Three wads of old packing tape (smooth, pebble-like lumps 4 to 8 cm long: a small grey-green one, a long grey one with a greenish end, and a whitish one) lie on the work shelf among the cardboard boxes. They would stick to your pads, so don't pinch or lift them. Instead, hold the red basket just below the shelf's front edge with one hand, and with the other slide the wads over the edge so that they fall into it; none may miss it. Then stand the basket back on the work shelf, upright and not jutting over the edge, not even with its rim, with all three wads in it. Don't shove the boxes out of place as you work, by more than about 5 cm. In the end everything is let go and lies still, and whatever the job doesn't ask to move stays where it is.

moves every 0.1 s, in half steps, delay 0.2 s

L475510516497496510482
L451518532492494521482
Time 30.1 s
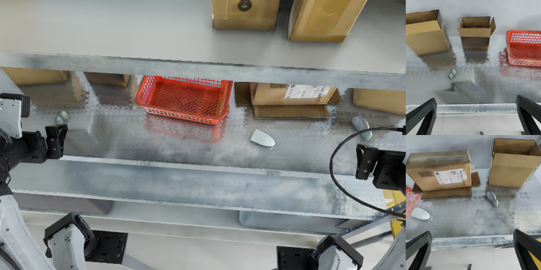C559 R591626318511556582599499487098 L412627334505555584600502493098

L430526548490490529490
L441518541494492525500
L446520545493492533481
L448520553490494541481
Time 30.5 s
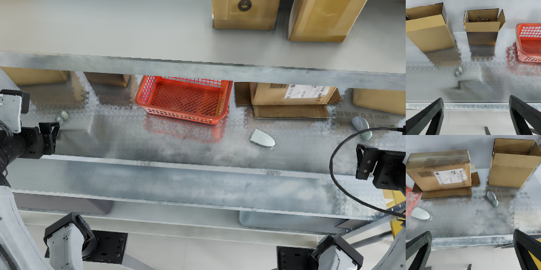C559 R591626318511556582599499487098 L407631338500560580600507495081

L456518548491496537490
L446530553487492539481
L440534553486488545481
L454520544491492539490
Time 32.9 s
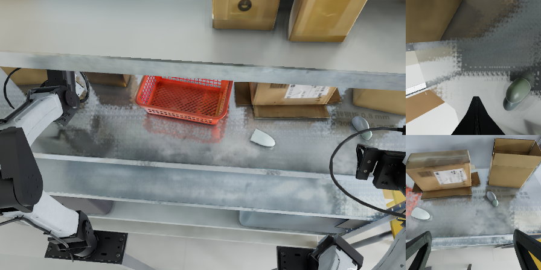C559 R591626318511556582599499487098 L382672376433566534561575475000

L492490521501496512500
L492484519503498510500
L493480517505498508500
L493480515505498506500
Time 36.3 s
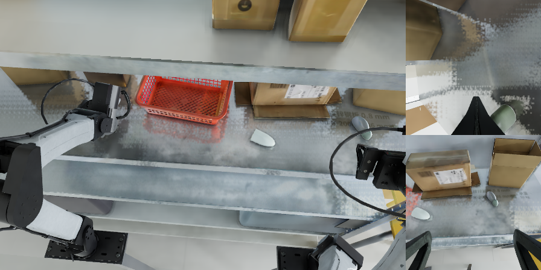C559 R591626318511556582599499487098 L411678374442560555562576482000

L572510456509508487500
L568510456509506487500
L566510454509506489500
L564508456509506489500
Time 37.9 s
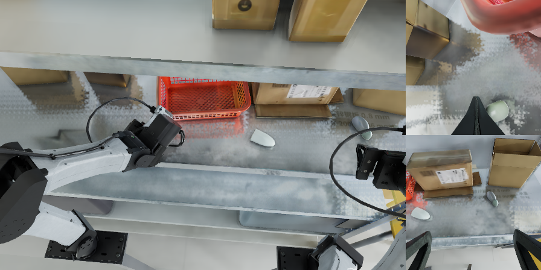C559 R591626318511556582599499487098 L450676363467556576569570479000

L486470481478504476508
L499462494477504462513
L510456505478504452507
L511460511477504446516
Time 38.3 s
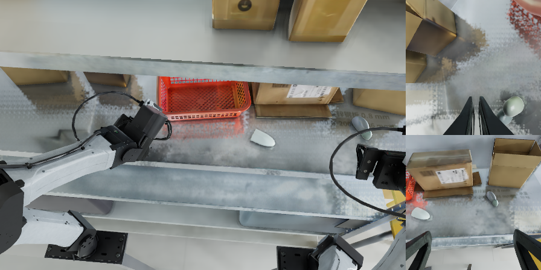C559 R591626318511556582599499487098 L446671364471561574573564476010

L513462513475504444511
L517464517477504442516
L522462518479504440511
L524476526479504442516
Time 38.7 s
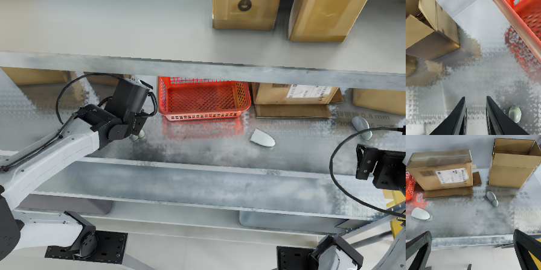C559 R591626318511556582599499487098 L447661369486570570587543474028

L527490532479504442511
L528506540477504444508
L528510544479502446500
L526512544481502447500
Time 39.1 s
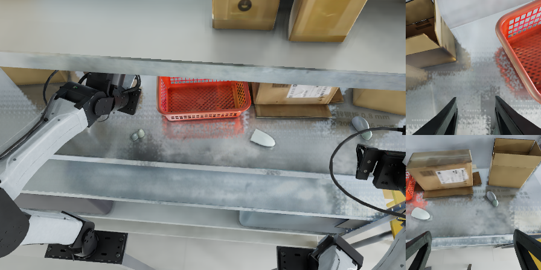C559 R591626318511556582599499487098 L448654377504575566595517475046

L525512538484504451500
L525508532488504457500
L522500520493504468500
L519496516496504472500
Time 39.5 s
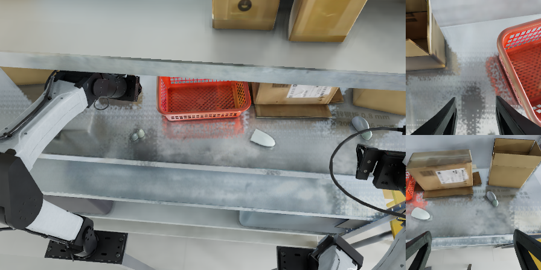C559 R591626318511556582599499487098 L449657385518578559597495477048

L515496515496502476500
L510498519496502476500
L508500517496502478500
L508502517496502480500
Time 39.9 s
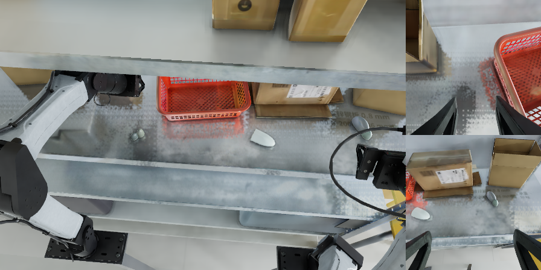C559 R591626318511556582599499487098 L451658388526578557596484477048

L509500515496502480500
L510498517496502480500
L507496511498502482500
L506494505499502486500
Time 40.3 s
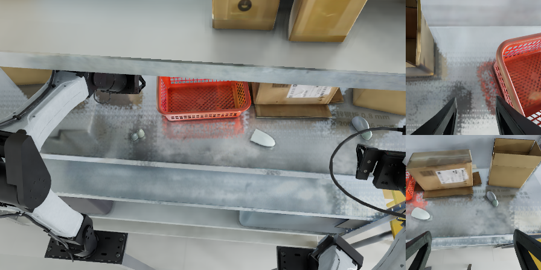C559 R591626318511556582599499487098 L451659391530578556595479479048

L506492501501502488500
L506494499499502490500
L504494500499502490500
L504494500499502492500
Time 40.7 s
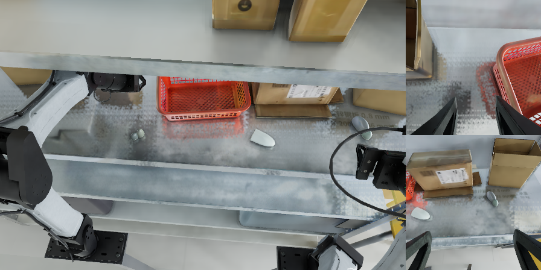C559 R591626318511556582599499487098 L451659392532577555595476479048

L504494500499502492500
L502496500
L502496500
hold
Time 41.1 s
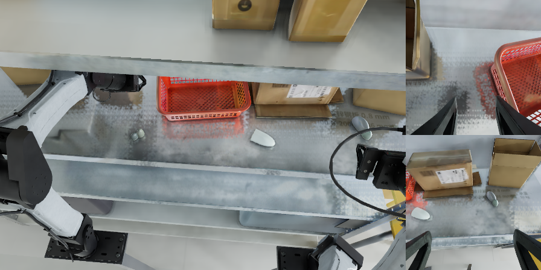C559 R591626318511556582599499487098 L451659392534576555594473479048

hold
hold
hold
L519504488496484502500
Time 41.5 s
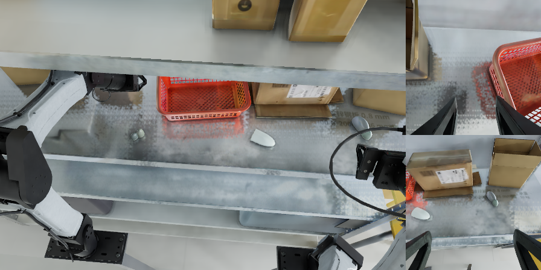C559 R591626318511556582599499487098 L452659392536576555593471479048

L538508477490468501500
L559512467486458501500
L567512462484456501500
L538510471486462503500
L515520489486470505496
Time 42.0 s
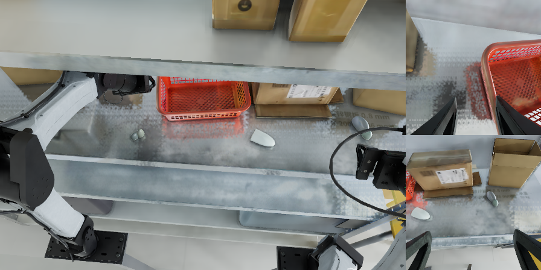C559 R591626318511556582599499487098 L460660389532578555594469489048

L508534499487478507500
L508546501487486509500
L506550499487492509494
L504542498489496509494
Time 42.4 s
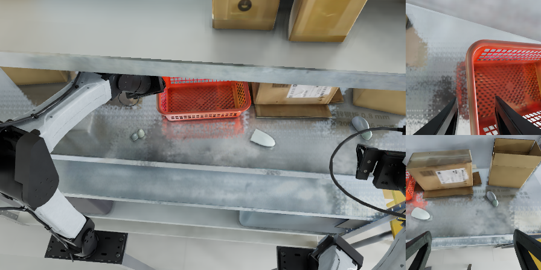C559 R591626318511556582599499487098 L466660389527579555594467502045

L500532502493498509500
L498526502493500507500
L498526502495500506500
L500526502495500506500
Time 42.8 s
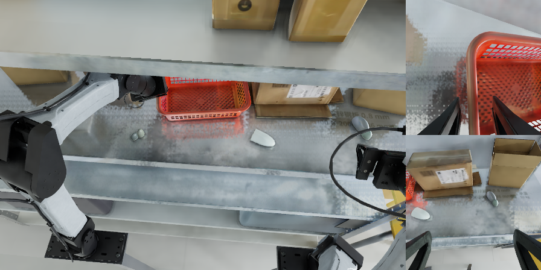C559 R591626318511556582599499487098 L468666389525582551595468504040

L502528502493502507500
L502524502495502506500
L500518500497502506500
L497514494497502506500
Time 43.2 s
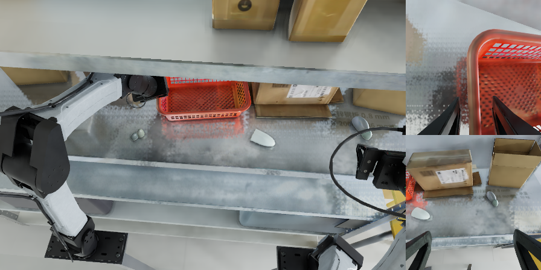C559 R591626318511556582599499487098 L468668391524583550595469505040

L499510494497502506500
L499510494497502506500
L497510494
L497512494496500504500
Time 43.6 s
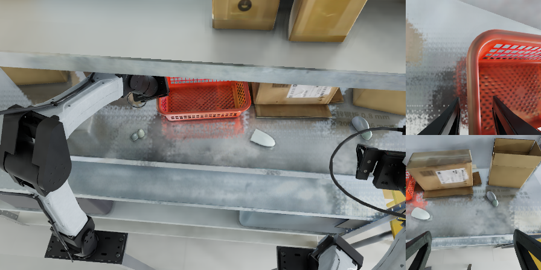C559 R591626318511556582599499487098 L468669391524584549595469505040

L497512492
L497510494
L495508494
L496506496
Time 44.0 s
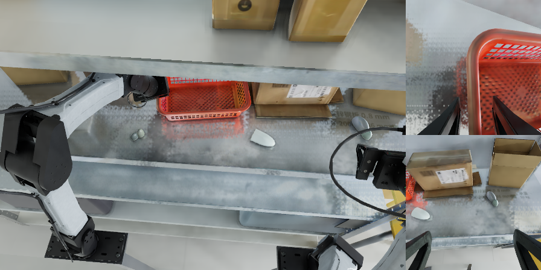C559 R591626318511556582599499487098 L468669391524584549595470505040

L496506498
L498506498
L498504498
L498504498
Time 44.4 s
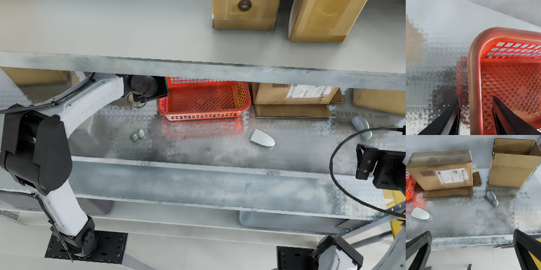C559 R591626318511556582599499487098 L468669391523584548595471505040

L498504498
L500504498
L500504498
L500504498
L500504498
L500504498
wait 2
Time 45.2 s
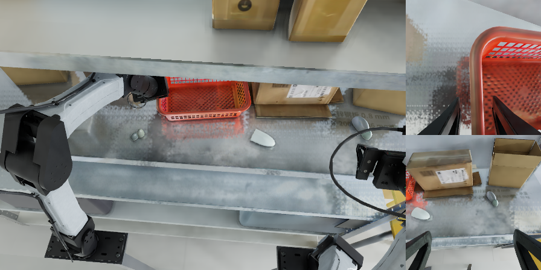C559 R591626318511556582599499487098 L468670391523585548596471505040

hold
hold
L500500498500500500460
L500502496498500502460
L497494492498500502484
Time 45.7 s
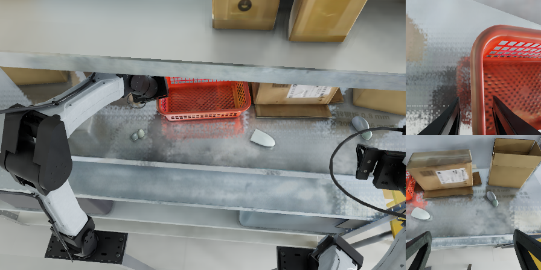C559 R591626318511556582599499487098 L468670390523585548596471505028

L495486488498500502488
L495474488498500500488
L495464488500500500488
L495464488
L497466490
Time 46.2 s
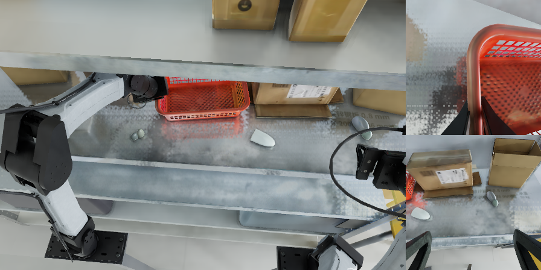C559 R591626318511556582599499487098 L468670390522585548596472506012

L497466492
L499466492
L499466492
L499466494
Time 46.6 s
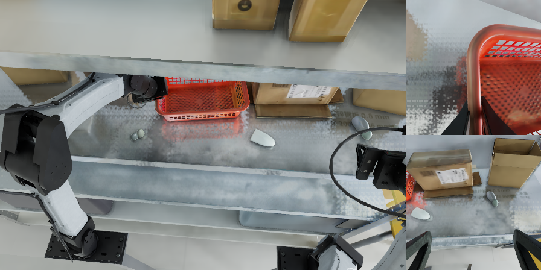C559 R591626318511556582599499487098 L467670390522585547596472506012

L500468496
L502472502506502497490
L505474508508502497490
L507478511508502495490
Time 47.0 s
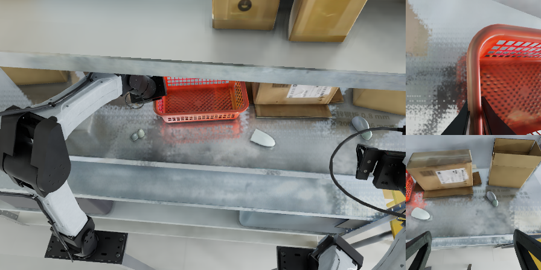C559 R591626318511556582599499487098 L466669388521587545596473507012

L507484511508502495490
L505492508506500497490
L505496508
L505498506
